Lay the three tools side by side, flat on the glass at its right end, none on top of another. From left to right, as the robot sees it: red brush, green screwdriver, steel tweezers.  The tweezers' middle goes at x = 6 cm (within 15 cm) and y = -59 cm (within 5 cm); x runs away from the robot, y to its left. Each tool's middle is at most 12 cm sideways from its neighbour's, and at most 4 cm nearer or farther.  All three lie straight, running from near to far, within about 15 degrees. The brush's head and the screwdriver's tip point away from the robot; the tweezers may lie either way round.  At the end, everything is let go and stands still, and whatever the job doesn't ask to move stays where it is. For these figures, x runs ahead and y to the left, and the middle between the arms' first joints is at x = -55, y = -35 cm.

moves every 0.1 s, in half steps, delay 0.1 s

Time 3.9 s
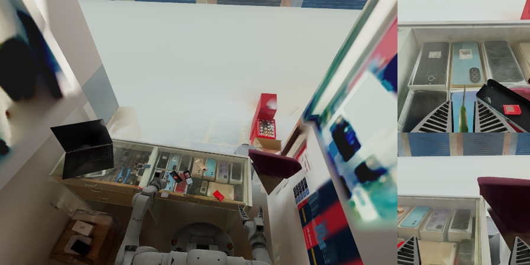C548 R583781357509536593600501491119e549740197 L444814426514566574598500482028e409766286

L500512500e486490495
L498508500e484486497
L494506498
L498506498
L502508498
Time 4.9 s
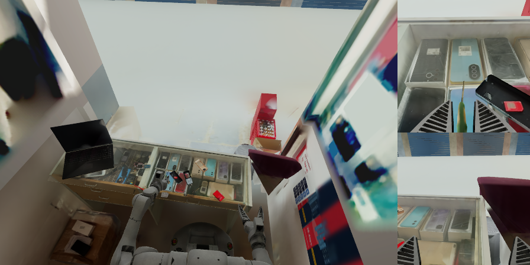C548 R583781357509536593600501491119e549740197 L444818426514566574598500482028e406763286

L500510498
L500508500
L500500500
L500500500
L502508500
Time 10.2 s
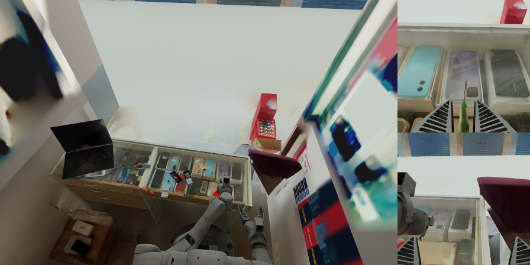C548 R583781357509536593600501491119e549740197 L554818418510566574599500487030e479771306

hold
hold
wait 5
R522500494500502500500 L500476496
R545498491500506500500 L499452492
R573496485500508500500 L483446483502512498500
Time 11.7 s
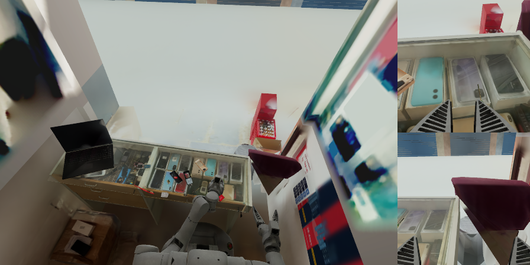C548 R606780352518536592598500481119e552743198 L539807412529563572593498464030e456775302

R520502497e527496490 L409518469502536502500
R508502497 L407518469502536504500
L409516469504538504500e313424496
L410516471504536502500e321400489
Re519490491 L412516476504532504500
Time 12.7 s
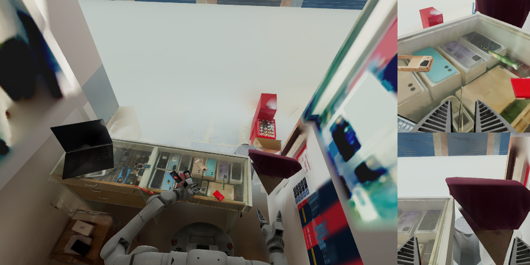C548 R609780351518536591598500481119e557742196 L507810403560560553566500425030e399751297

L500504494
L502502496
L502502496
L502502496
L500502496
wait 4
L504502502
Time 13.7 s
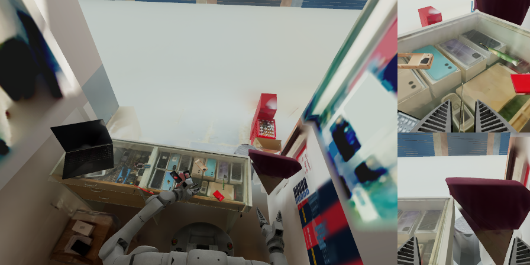C548 R609780351518536591598500481119e557742196 L507811402560560553566500425030e398750297

L506504506
L507504510
L505502510
L505502510500502500500
L505504510
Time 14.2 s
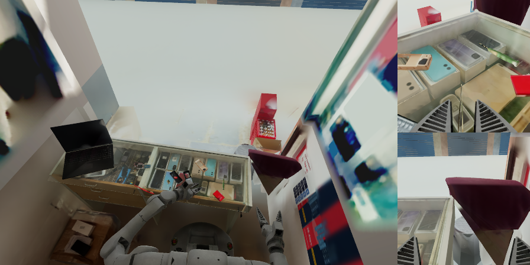C548 R609780351518536591598500481119e557742196 L508812403561560552565500424030e399751298

L505502514
L507500512
L507500512
L509500511
L509500511500502500500
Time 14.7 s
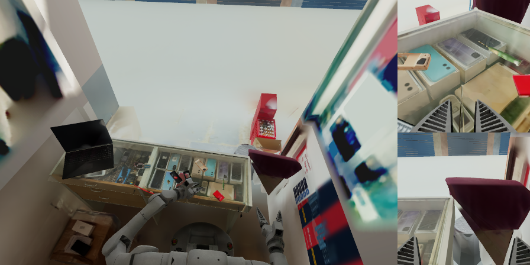C548 R609780351518536591598500481119e557742196 L509813404561561552565500424030e400751300

L507500512
L503504512
L505508508
L505506508
L505504508
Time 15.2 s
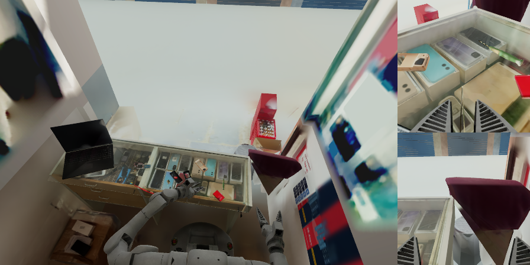C548 R609780351518536591598500481119e557742196 L511815406561561551564500423030e401752302

L502504506
L502508504
L502510502
L502508502
L500506502
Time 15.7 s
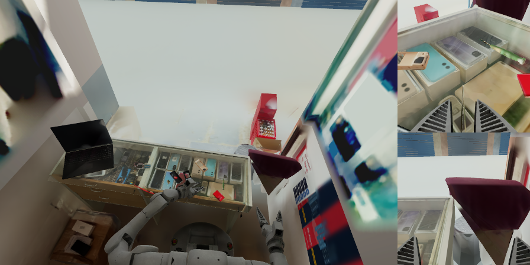C548 R609780351518536591598500481119e557742196 L511817407561561551564500423030e402752302

L500506502
L502508500
L502508500
L502508502
L500508502
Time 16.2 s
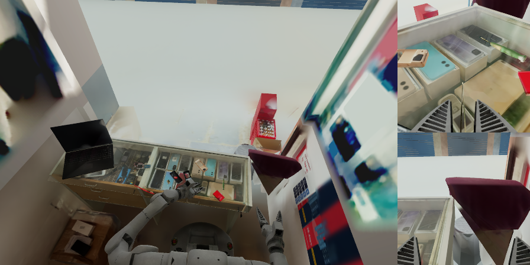C548 R609780351518536591598500480119e557742196 L511818407561560551564500423030e402752302

L500500500
L500500500
hold
hold
hold
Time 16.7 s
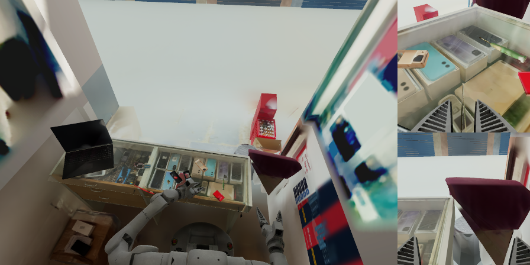C548 R609780351518536591598500480119e557742196 L511818407561560551564500423030e402752302

L500500502500500498491
L500502502500500498491
L500500502500500500473
L500500500500500500479
L502500500500500500495
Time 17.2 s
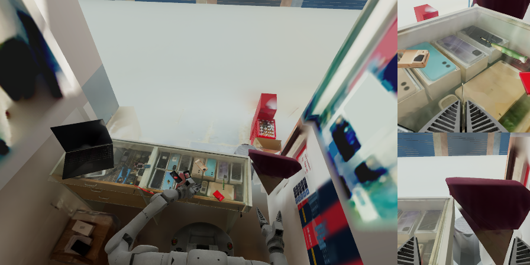C548 R609780351518536591598500480119e557742196 L511818407561560551564500423003e402752302

hold
hold
hold
L500484502
L500470500
L500450522
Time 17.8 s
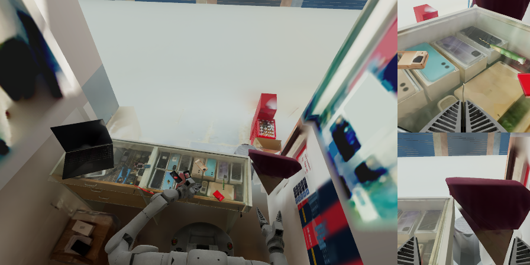C548 R609780351518536591598500480119e557742196 L512815407562560551564500423002e402752303

L499444542
L501458536
L499482516
hold
hold
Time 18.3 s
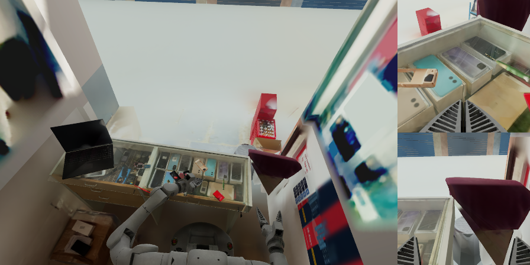C548 R609780351518536591598500480119e557742196 L512808412561560551564500423002e405752307

hold
L524500502500492500498
L551498506500484500498
L590494503500476498498
L611492508500468498498
L629490504500466496498
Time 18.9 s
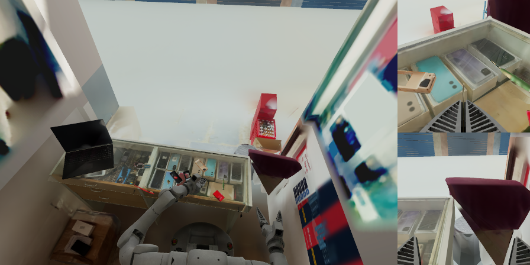C548 R609780351518536591598500480119e557742196 L524809414551561561576501436002e420762309

L631486508500464496498
L629488508500462496498
L631490506500464496498
L629490506500464496498
L627488509500462496498
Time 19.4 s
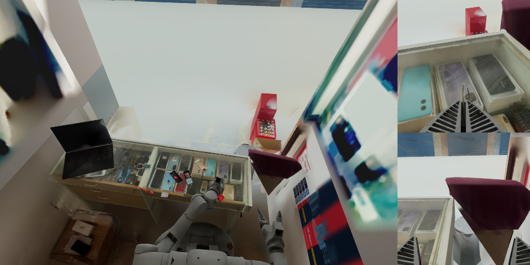C548 R609780351518536591598500480119e557742196 L553809417528561574593502464002e461772310

L623488509500464496498
L617492507500466496498
L583512506500478496498
L547528509502488498498
L511536511502492500498
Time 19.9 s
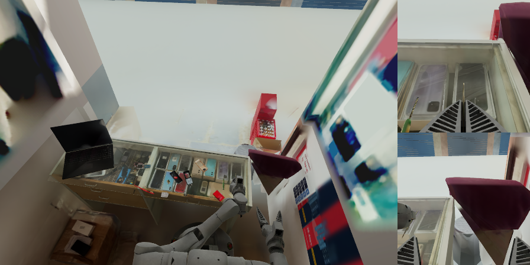C548 R609780351518536591598500480119e557742196 L576812418512561578599499485002e488761314

L499532510
L498520504
L500510500
L502500502502500500524
L500500502500500500524
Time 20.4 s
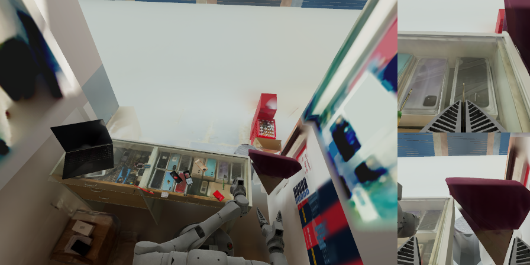C548 R609780351518536591598500480119e557742196 L576818419510561579599499488007e490758317

L500498502500500500518
hold
hold
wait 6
L500474496
L498446494
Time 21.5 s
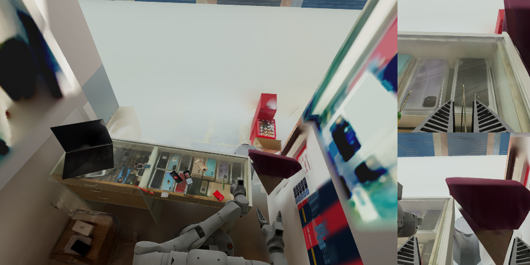C548 R609780351518536591598500480119e557742196 L577815419510560579599500488024e488759317

L475434490498508502500
L455436487496514502500
L421464488494522506500
L405488487492528507500
L393498490493530509500e411542487
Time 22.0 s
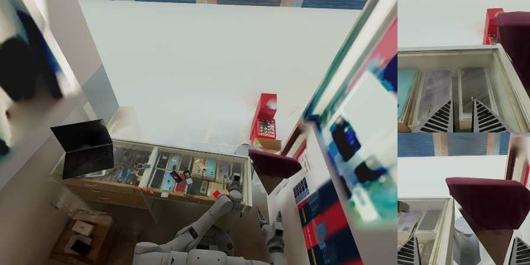C548 R609780351518536591598500480119e557742196 L565802416521564574596500473024e477765315

L391496490493530509500e415530494
L395498486493532509500
L395496488493532509500
L389492496495530510505
L372488506495530512505e309412576
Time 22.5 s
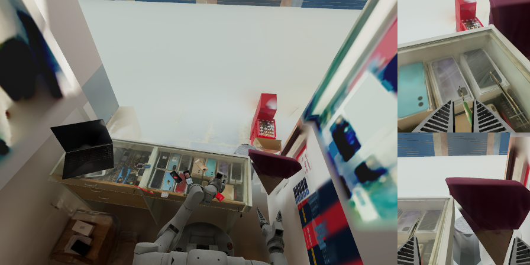C548 R609780351518536591598500480119e557742196 L545800410539570560584499446025e449765320

L359486515497528514500e316392558
L365486516497526512500
L376490509497528510500
L378492505497528512500
L378494503497528512500e385354491
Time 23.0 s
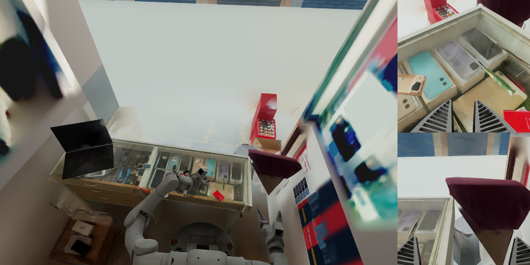C548 R609780351518536591598500480119e557742196 L518799408548577543565502424027e414741328

L376490507497528512500e402350481
L371482518501526512500
L377482515501526512500
L380488511501528512500
L384488509501528512500
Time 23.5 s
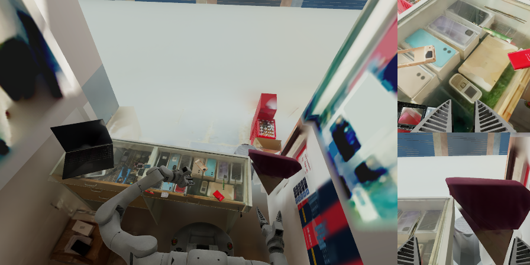C548 R609780351518536591598500480119e557742196 L491800405550583526542503409027e396715323

L386492506501528512505
L388496504499528512505
L390500502499528512500
L392502502501528512500
L392506500501528514500
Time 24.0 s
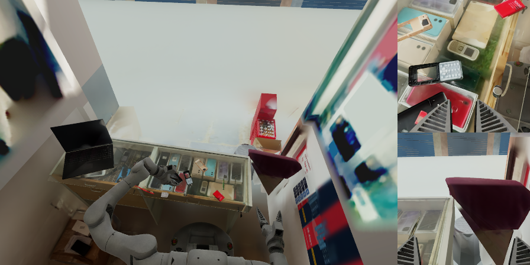C548 R609780351518536591598500480119e557742196 L464801404545588511516504401031e392706319

L392510498501530514500
L394512498501530514500
L392514498501530514500
L395514496501530514500
L395514496501530514500
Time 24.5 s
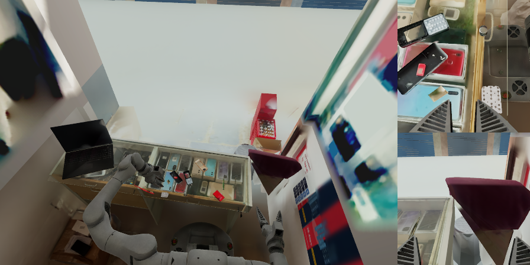C548 R609780351518536591598500480119e557742196 L438807400535593498489502401031e394702321

L395492514505530514500
L399480524507530512500
L412478525509528511500
L419484520507526510500
L436498507503520508500
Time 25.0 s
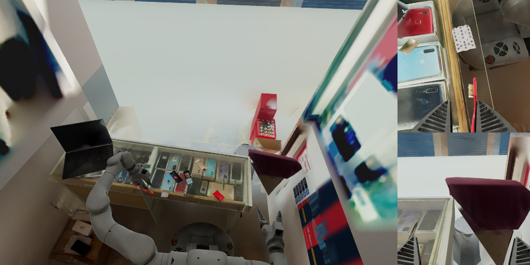C548 R609780351518536591598500480119e557742196 L415809399525597492467501406031e399695329

L457496509502514506500
L480498503500508504500
L494498502
L500496502
hold
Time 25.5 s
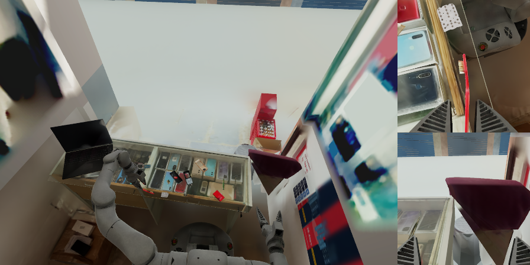C548 R609780351518536591598500480119e557742196 L408809400520598491459500409031e403694334

hold
hold
L500504498
L502508496
L502510494
L500512494
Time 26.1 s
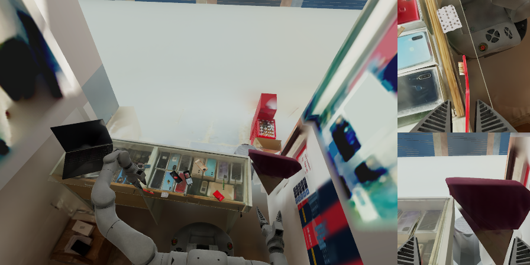C548 R609780351518536591598500480119e557742196 L409809400521597491458500409031e403694334

L498514494
L498514494e506488506
L498514494e509486507
L505496512
L507502508
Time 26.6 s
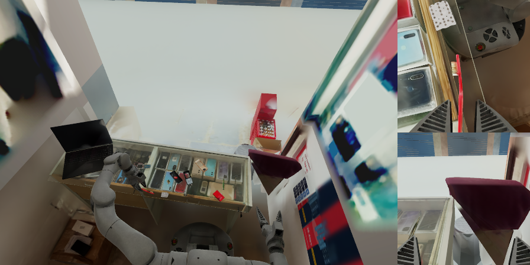C548 R609780351518536591598500480119e557742196 L408813398520598490459499409031e404693335

L504510500
L502512496
L500514496e509494507
L496514496e513494511
L503502512
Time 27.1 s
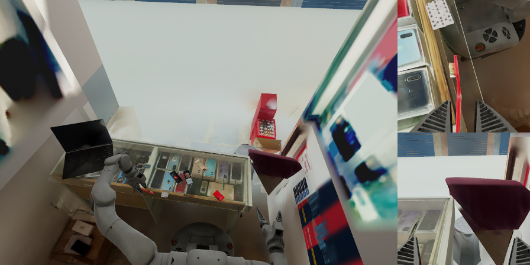C548 R609780351518536591598500480119e557742196 L408816397520597490459499409031e404693335

L505506510
L502510504
L502510500
L502508500
L502508500
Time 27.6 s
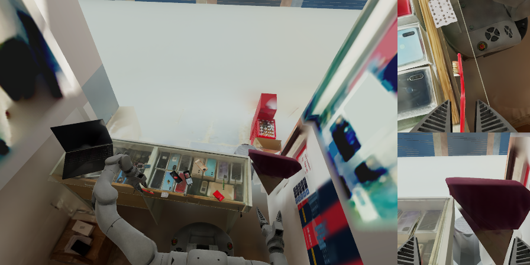C548 R609780351518536591598500480119e557742196 L409817398520598491459500409031e406693337

L502508500e513494511
L500506500e515494513
L503496514
L505500508
L502506502
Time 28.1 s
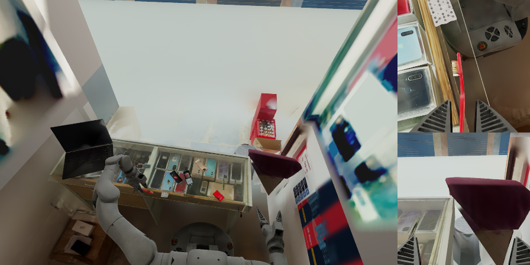C548 R609780351518536591598500480119e557742196 L409818398520598491459500409031e408693339

L500506500
hold
hold
hold
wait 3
L502500500500500500490
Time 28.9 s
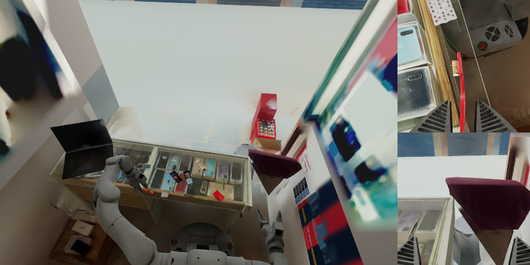C548 R609780351518536591598500480119e557742196 L409819398520598491459500409031e408694339

L500500500500500500490
L500500500500500500494
hold
hold
hold
L500500500500500500479
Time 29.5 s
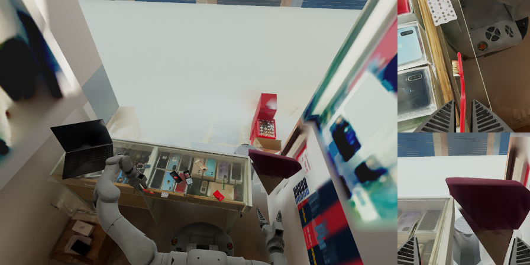C548 R609780351518536591598500480119e557742196 L409819398520598491459500409021e408694339

L500500500500500500479
L500500500500500500492
L500500500500500500492
L500500500500500500492
L500484500
L500470500
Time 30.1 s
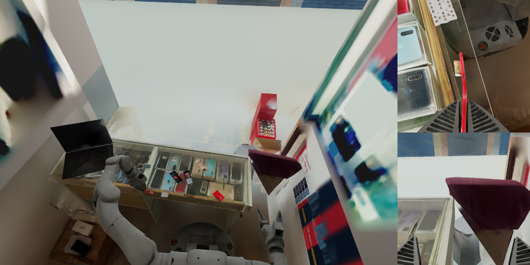C548 R609780351518536591598500480119e557742196 L409818398520597491458500409008e408692338

L506448502
L516436505
L511456507
L500482504
L496498496
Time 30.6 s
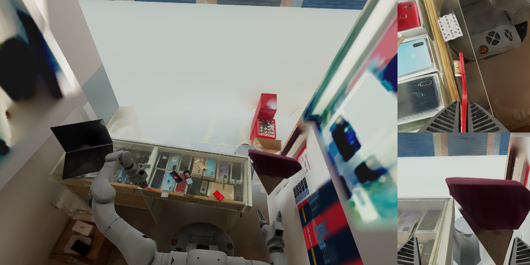C548 R609780351518536591598500480119e557742196 L412808399521597491458500409008e406687336

L496500496
L494500496
L494500498
L494500498
hold
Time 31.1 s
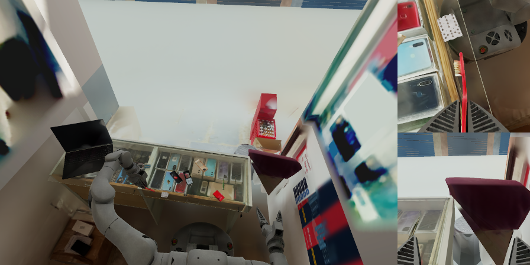C548 R609780351518536591598500480119e557742196 L412808399521597491459500409008e406686335

hold
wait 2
L518500503500492500492
L536498505500482500492
L561494513502474498492
L575490516502470498492
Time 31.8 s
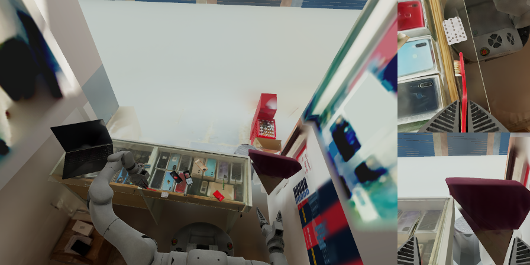C548 R609780351518536591598500480119e557742196 L416809399520598492466499406008e404685334

L584490518502468498492
L584490518502468498492
L581492516502466500492
L579492514500466500492
L581492514500468500492
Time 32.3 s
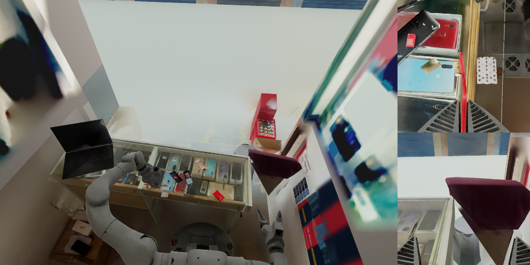C548 R609780351518536591598500480119e557742196 L435807402522597499495500400008e404679331

L579494514502470500492
L579496512500470500492
L579496510500468500492
L579500508500468502492
L577502506498468502492
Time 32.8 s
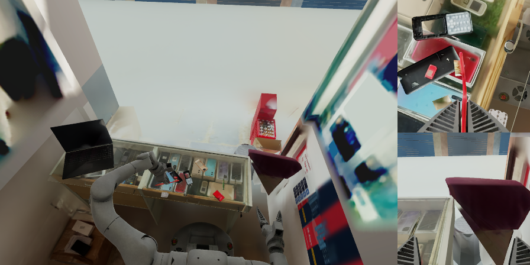C548 R609780351518536591598500480119e557742196 L456805407522597507528501404008e410676336

L575504506498470500492
L575508504498470500492
L575508504498468502492
L573508505498468502492e537528533
L573510505498470502492e541532533
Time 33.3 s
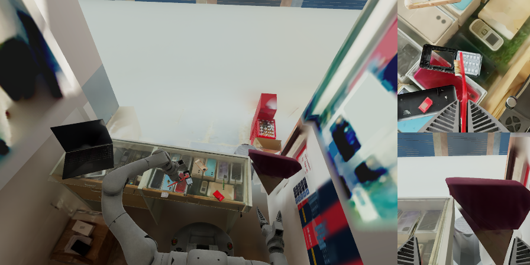C548 R609780351518536591598500480119e557742196 L476803411520597514554501416008e419678343

L568518499496468502492
L572514503496468502492
L575510506498470502492
L577508510500470502492
L581506514500468500492
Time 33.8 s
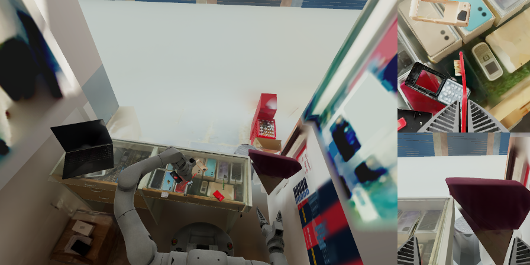C548 R609780351518536591598500480119e557742196 L492805412515598516574500433008e430682349

L583504516500468500492
L581504516502468500492
L583504514502468500492
L581506512500468500492
L581506512500468500492
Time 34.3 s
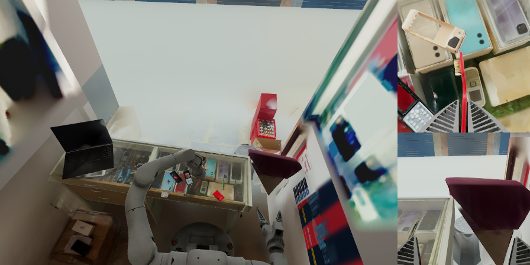C548 R609780351518536591598500480119e557742196 L513806415509598520591500460008e448685354

L581506512502468500492
L579510510500468500492
L577516508500470500492e594516493
L554534504500480500492e576520492
L536544503502490500492
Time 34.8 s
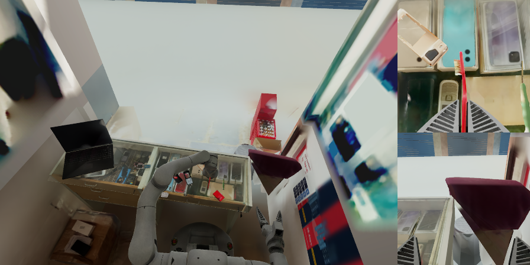C548 R609780351518536591598500480119e557742196 L528809418504598522598500482008e465689354

L518548497
L508546495
L502528498
L504514500
L504504500500498500520
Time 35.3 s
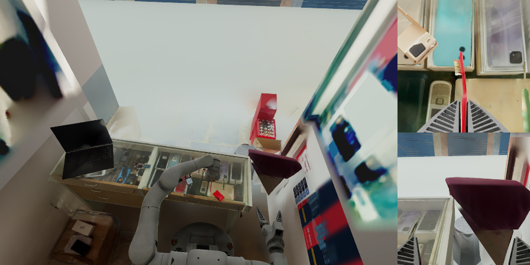C548 R609780351518536591598500480119e557742196 L531817418503597522599500485008e471694354

L502504500500500500520
L500502500500500500518
hold
hold
hold
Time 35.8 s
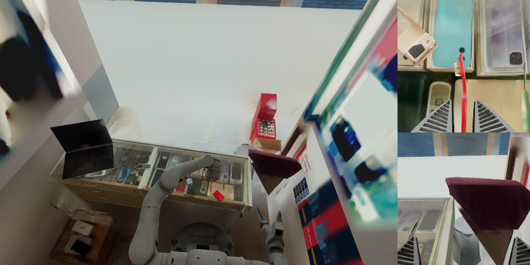C548 R609780351518536591598500480119e557742196 L531818419503597522599500486026e471694354

hold
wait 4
L500476496
L499452492
L497430486
L494422476504500500500
